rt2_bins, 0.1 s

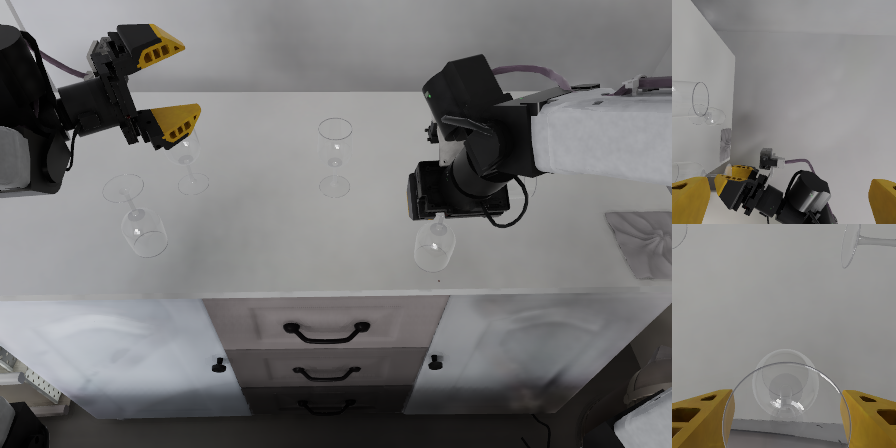R 339 -164 126, 46 1 -89, 5 -100 1, 53. L 424 170 261, 49 -87 -1, 3 0 100, 81. Camera -80 -5 602, 63 -2 -78, -2 -100 1

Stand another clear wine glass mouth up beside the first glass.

0 130 130 132 136 128 128 126 129 117 129 128 127 129 32
